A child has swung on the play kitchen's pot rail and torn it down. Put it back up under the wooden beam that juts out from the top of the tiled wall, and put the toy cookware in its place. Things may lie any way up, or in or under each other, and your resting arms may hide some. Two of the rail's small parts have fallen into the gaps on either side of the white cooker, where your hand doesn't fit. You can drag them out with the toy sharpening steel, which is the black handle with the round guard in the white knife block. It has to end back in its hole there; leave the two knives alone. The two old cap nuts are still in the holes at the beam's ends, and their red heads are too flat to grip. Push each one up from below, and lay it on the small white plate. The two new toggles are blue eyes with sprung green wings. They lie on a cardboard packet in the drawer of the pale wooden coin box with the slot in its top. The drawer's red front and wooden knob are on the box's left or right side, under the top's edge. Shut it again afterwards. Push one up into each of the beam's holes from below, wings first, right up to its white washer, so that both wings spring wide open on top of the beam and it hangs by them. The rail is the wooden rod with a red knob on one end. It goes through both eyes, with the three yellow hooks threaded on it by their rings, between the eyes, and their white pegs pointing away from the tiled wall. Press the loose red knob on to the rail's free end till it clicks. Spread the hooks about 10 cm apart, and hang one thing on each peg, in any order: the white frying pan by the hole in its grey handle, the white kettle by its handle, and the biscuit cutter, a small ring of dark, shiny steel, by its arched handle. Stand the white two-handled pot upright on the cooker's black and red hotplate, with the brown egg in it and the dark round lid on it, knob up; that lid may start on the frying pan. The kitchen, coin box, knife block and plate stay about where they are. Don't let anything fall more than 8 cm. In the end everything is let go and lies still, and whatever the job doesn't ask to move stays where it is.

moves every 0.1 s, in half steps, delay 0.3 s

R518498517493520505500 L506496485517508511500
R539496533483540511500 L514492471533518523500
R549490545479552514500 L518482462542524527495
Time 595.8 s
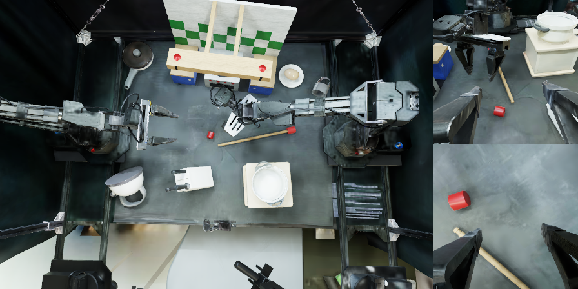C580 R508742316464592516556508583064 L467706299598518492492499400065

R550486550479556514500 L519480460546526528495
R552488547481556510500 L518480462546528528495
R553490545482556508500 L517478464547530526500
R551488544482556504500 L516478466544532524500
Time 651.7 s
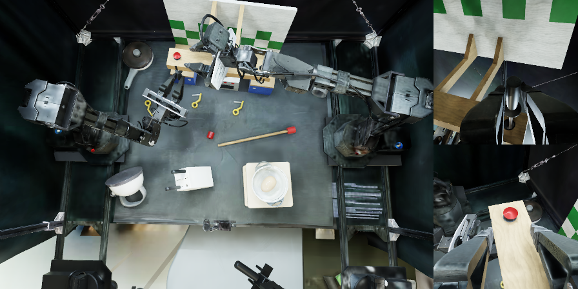C580 R476668340412537530531498595040 L469699343546483587412501547014

R496490495 L501496498
R496492498 L502496496
R496492495 L501496498
R496492498 L501496498
R496492495 L502498496
R496494495 L502496496
R496490498 L502496496
R496492498 L501496498
R496494498 L501496498
R496492495 L502498496
R495492497
R496494495
R474504511498500508500
R451512528497502514500
R448516529498502512500
R458510527499502506500
R478498515
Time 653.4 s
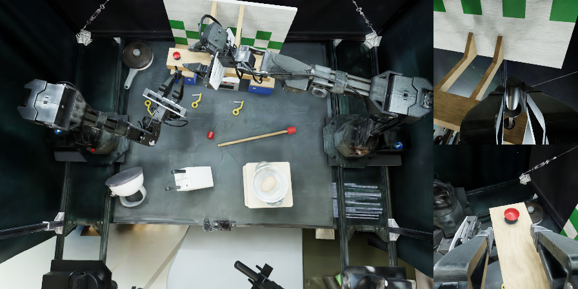C580 R473669340411535529531499595040 L469699343546483587412501547014

R490500506
hold
hold
R498500504
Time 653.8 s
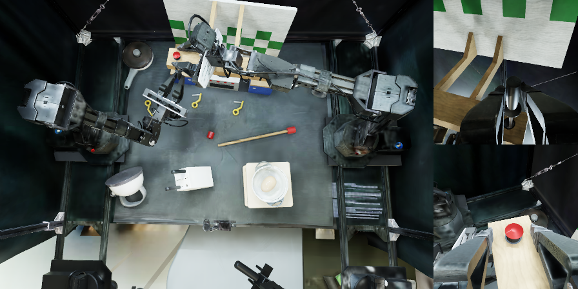C580 R467672342410532529531500595040 L469699343546483587412501547014

R498498504
hold
hold
hold
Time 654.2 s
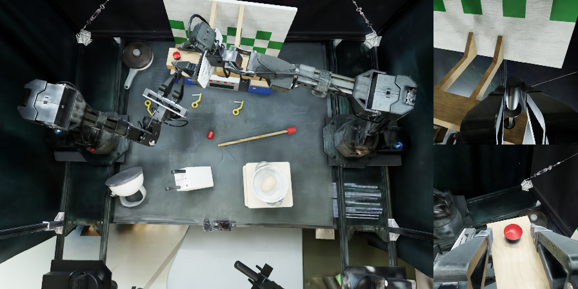C580 R467672343410532529531500595040 L469699343546483587412501547014

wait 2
R502500501500500500460
R500502500500500500460
R502502501500500500474
R500502500500500500483
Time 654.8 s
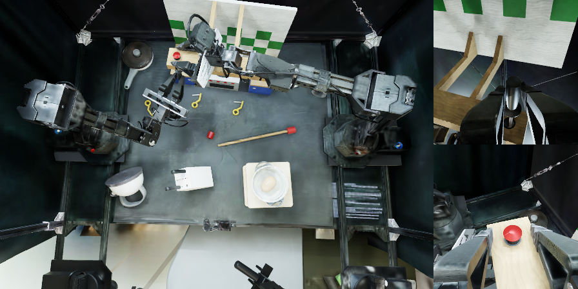C580 R466672343410532529531501595033 L469699343546483587412501547014

R502502501500500500483
R500502500500500500483
R513456505 L500498500
R525412509497502501490 L500498500
R573426517489510494490
R618458526484516487490
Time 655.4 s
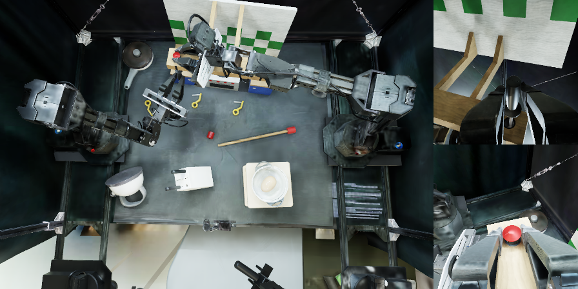C580 R466671343410532529531501595019 L469699343546483587412501547014

R645482531481520485490 L496538498
R650500534479522484490 L493574496501500503490
R651518532479522484490 L495582479507504517490
R649528531479524484490 L498568467514510528490
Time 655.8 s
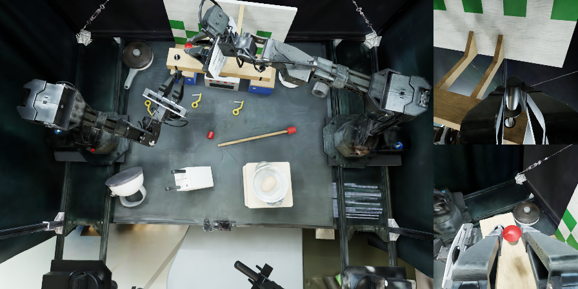C580 R479663345414539532537505593019 L469699343546482587412502547014

R642550532479526484490 L504534452519518540490
R638564532480528482490 L507506445524520547490
R629582531478530481490 L508492439527522551490
R623596529479528480490 L510486435528524549490
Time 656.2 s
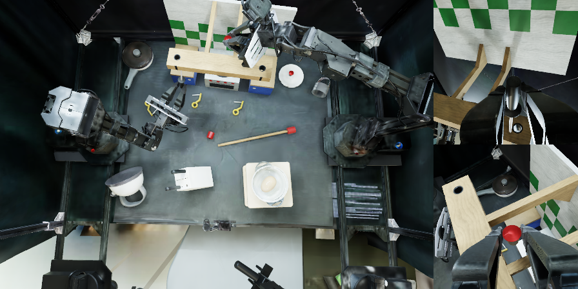C580 R505665351423551538550512586019 L470709339551483584414492550014

R614608528478528477490 L508488436528524549490
R607618524478530477490 L508486436529524548490
R599626520478530477490 L507488438531524547490
R593628514478528477490 L506490439531526547490
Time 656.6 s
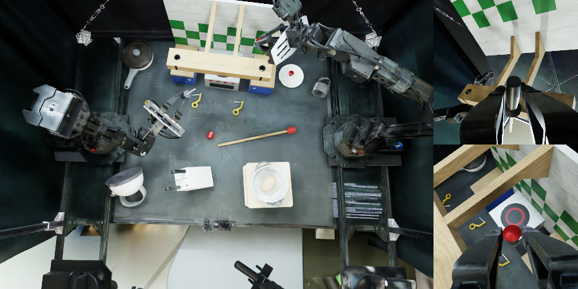C580 R527678356436564543566516574019 L472707328566487574428459557014

R589636512477526476490 L508490439532528545490
R590642510475528475490 L512486436533528541490
R589644508475528475490 L511488438534530539490
R587646504475528475490 L510486435534532537490
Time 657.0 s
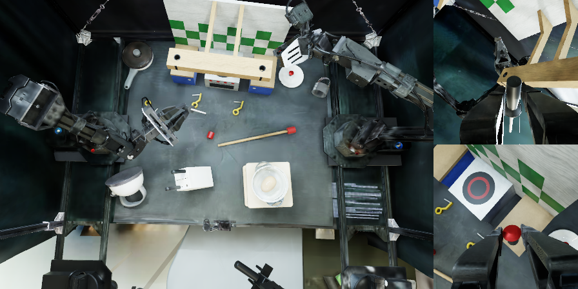C580 R544698359453576544580516558019 L475702316579494561453431555014

R585644503472528471490 L510484435536534534490
R585646503469528469490 L510484435537536532490
R575640504472522469490 L509484441539538528490
R568638505472518469490 L509484446538536526490
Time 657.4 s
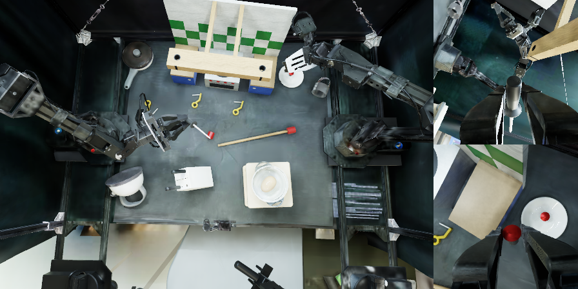C580 R559721360471588539591512541019 L476699305589502545481412543014

R546622500480510478490 L507482445541538520490
R530606496489504487490 L507484445542538519490
R518582492494500494490 L506484447544538515490
R515566490496500495490 L507484449543538512490
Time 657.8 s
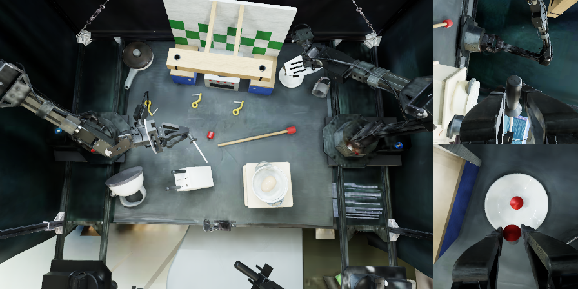C580 R570743362491596527596502527019 L477695294597510524504403522014

R515542490 L505484448544540511490
R515526490 L505484448544540508490
R507510492499498497515 L503486449545540506490
R503502495500498500515 L504488452543540505490
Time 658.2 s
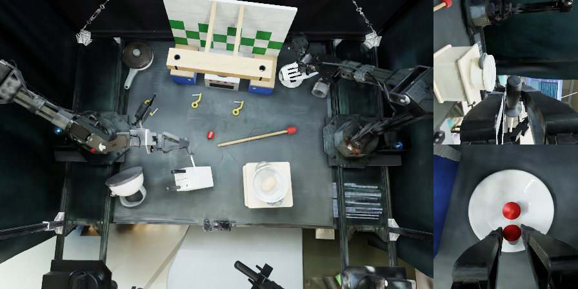C580 R572755362493597525597500526019 L478692284599514503514401493014

R504504493498498499512 L504490452542542502490
R506504494 L504492452541542500490
R506504494 L503494454542542498490
R506504494 L503496454542542498490
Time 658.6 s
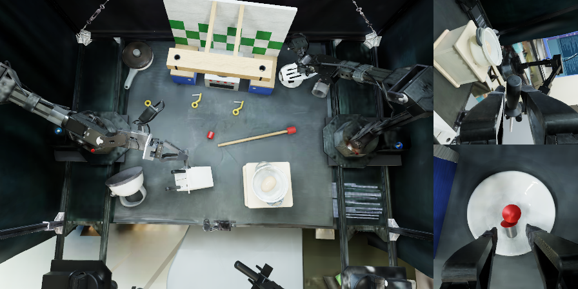C580 R572756362493597525597500526031 L477689274596519482511408463014

R506504494 L505500473528528499490
R506504494 L508504490515512501490
R506504494 L509504500506502501490
R506504494 L510504503
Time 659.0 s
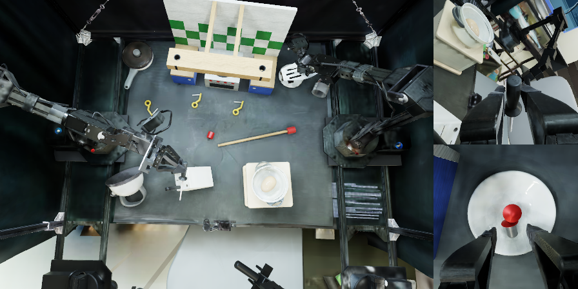C580 R572756362493597525597500526032 L476687265590524462497419442014

R506504494 L511506501
R506504494 L511504501
R506504494 L509504500
R505502496 L508504502
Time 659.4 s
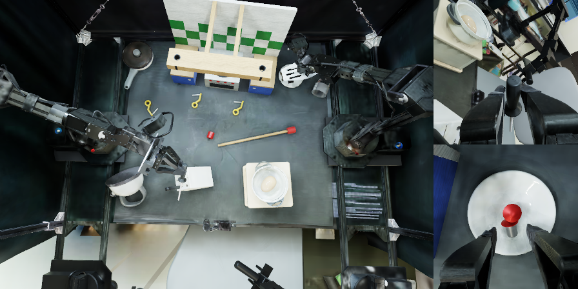C580 R572756362493597525596500526032 L476687264588525460495421439014

R505504496 L508504502
R506504494 L509504500
R506504494 L509504500
R506504494 L508504502
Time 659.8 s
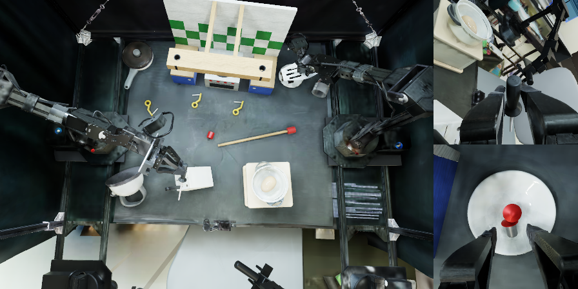C580 R572756362493597525596500526032 L476687265588525460495421439014

R505504496 L509504500
R506504494 L509504500
R505504496 L509504500
R505504496 L506502485515516497490
R505504496 L504502468530534496490
R503504495 L503500461533542493490
R505504496 L502498462532544492490
R505502496 L501500464531546489490
R505502496 L500500463531548489490
R502502496 L499500465527548488490
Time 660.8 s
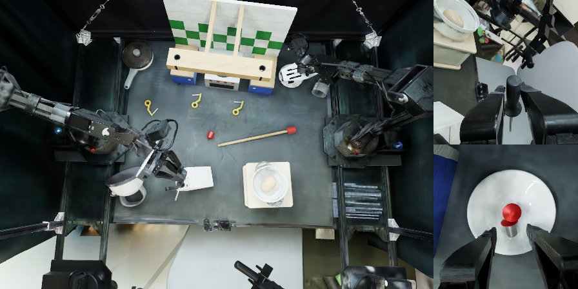C580 R572756362493597525596500526032 L475687259580529447477433429014

L498498467527550488490
L497498471524550486490
L496500475522552485490
R504502497 L494502478520552484490
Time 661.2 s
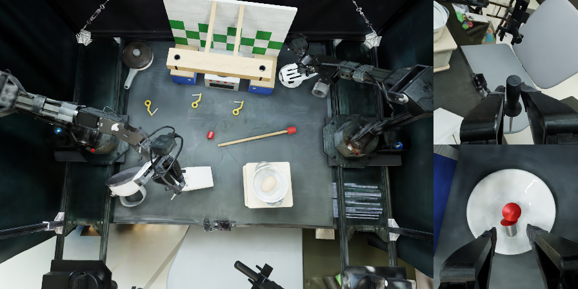C580 R572756362493597525596500527032 L473687251564534431450450429014

L494500481519550483490
L491498484517552482490
L488500484515552481490
L487500491512552482490
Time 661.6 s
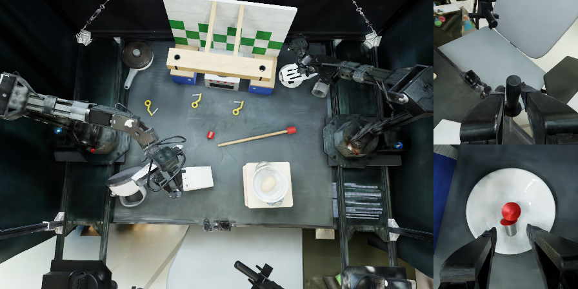C580 R572756361493597525596500527032 L471687246543540419424467444014

L486502492511554483490
L484502496510554482490
L485502499510554482490
L479502500510554482490
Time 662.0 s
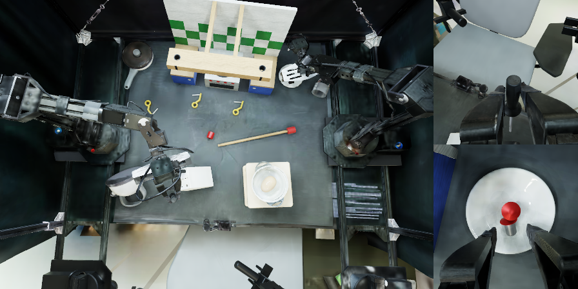C580 R572756361493597525596500527032 L467687243520545413406483470014

L476502498508556481490
L474504502508556481490
L473504504509558484490
L472506505509558484490
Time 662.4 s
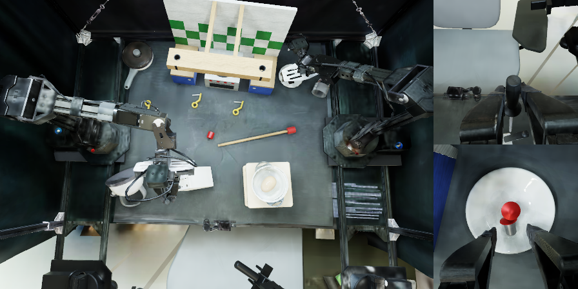C580 R572756361493597525596500526032 L462688243493551414400498508014

L469508506509558484490
L469506511509558484490
L471508511509558487490
L471510511511558488490
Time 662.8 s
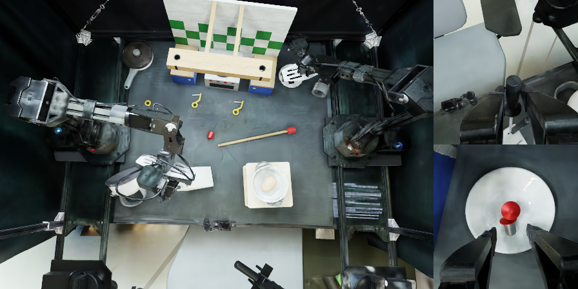C580 R572756361494597524596500526032 L457690244473558423408507537014

L470508513511558488490
L470508513510558490490
L472506514510556490490
L476504510508548493490
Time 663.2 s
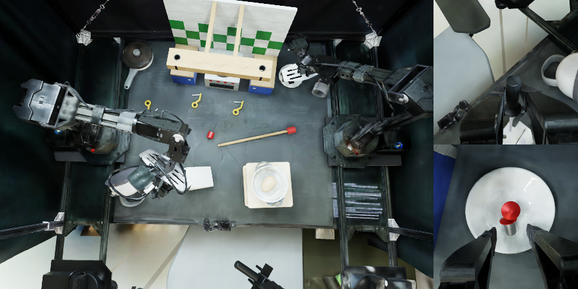C580 R572756361494597524596500527032 L452692247456567440428512568014

L480504507507540495490
L485502506506530497490
L488502505505524498490
L492500502502516501490
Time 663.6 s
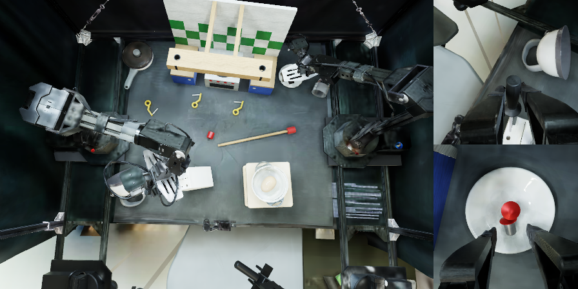C580 R572756361494597524596500527032 L448693250445574461454512588014

L496500500501508503490
hold
hold
L496498498
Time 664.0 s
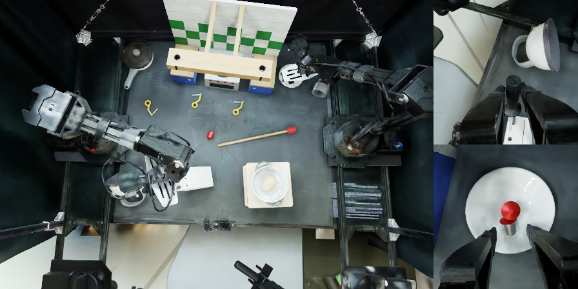C580 R572756361494597524596500527032 L446694251443577471465510593014

L496498498
L497498496
L497498496
L497498496
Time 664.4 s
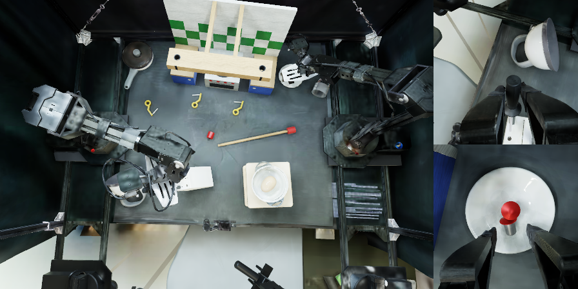C580 R572756361494597524596500527032 L446694251442577471466509593014

L497498496
L497498496
hold
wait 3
R500464491 L511518501
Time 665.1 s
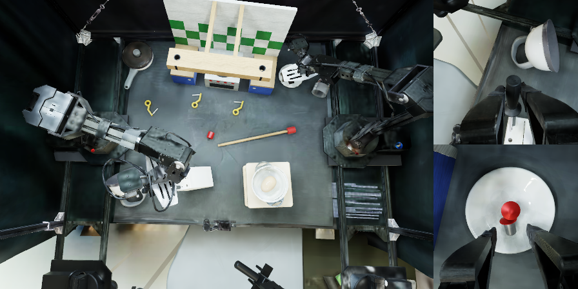C580 R572756361494597524596500527032 L446694251442576471466509593014

R499430481 L520538504501498503490
R489412449491502500500 L526546507
R477412421482502499500 L526546510
R465424390470504500500 L518530512
R461436371464506499500 L508516511
R457440362462506498500 L501506507500498500490
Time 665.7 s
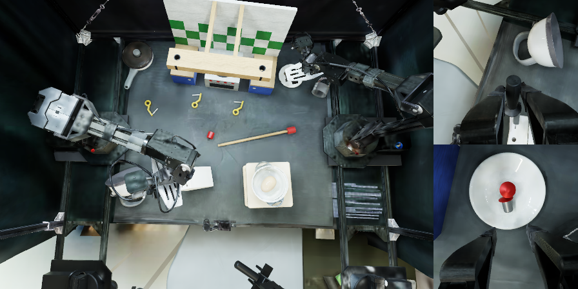C580 R573746355495598521597499525032 L449699250441576471467510594014

R458438361462504498500 L500502504
R460438360462504500500 L500502504
R460438360460504499500 L499502506
R463438359458504498500 L500502504
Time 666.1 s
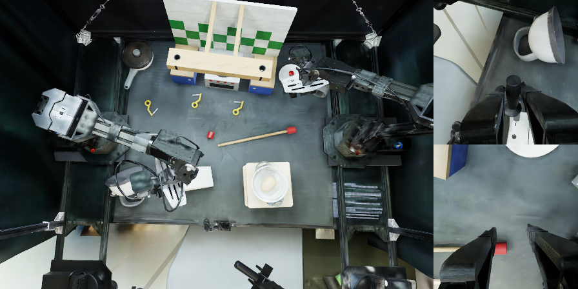C580 R567735332497600499598503521032 L450701250441576471467510594014

R461434358459504496500 L500502504
R464436357459504496500 L500502504
R465438356460504494500 L500502504
R467442359460502494500 L499502506
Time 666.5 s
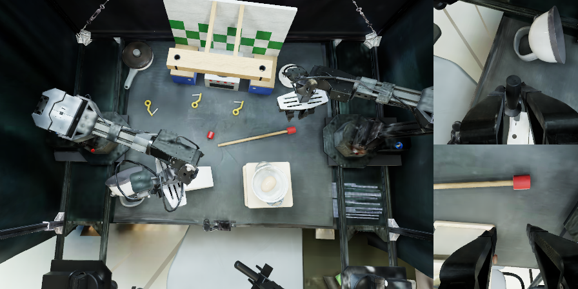C580 R561725307499597475598505517032 L450701250441576471466510594014

R469446360460502494500 L500502504
R471458377464502494500 L498500504
R473470392467502493500 L499502506
R477484417475502491500 L499500506
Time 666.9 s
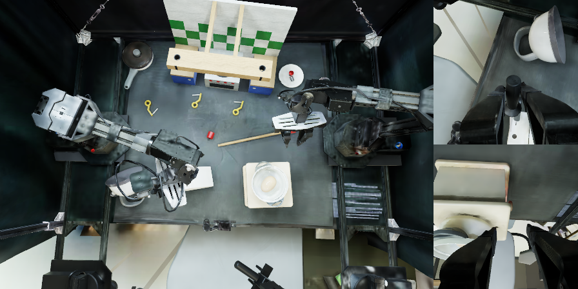C580 R555714279501587450599505511032 L450701250441576471466510594014

R480494437482504490500 L498502504
R486496463489502494500 L500502504
R490496481 L499502506
R491494491 L499500506
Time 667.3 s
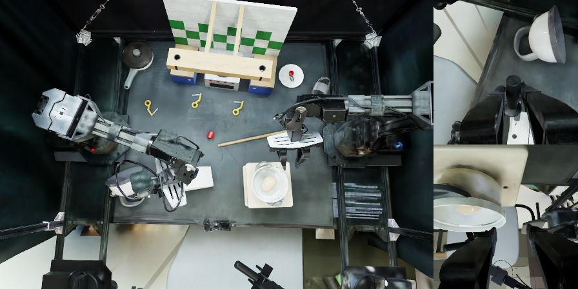C580 R553711265504579439600502510032 L450701250441576471466510594014

R494494494 L499502506
R494494494 L500502504
R494494494 L500502504
R494494494 L499500506
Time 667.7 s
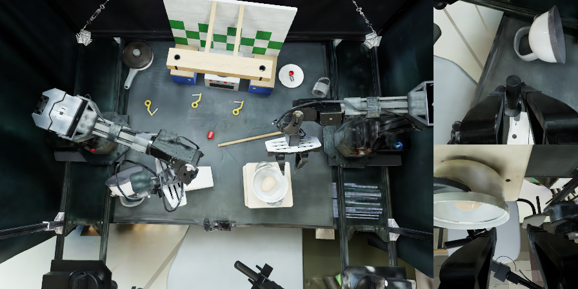C580 R552711262505577436600501509032 L450701250441576471466510594014

R494494494 L498500504
R494496494 L500502504
R494494494 L499502506
R494494494 L500502504
R494496494 L499500506
R494496494 L498500504
R494494494 L499502506
R494494494 L498500504
R494494494 L499502506
R497496494 L499500506
R497498496 L500502504
L499502506
L499502506
L499502506
